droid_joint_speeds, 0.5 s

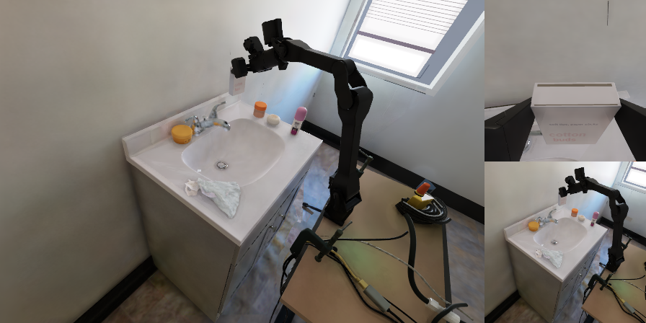R joints -19 113 107 -28 -9 -6, 547 -158 208, 83 -12 -55, -14 -99 0, 67. Camera 70 576 519, 35 -66 -66, -80 -57 15

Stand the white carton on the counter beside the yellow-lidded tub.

[0.36, 0.10, 0.13, -0.05, 0.23, 0.17, 0.26]
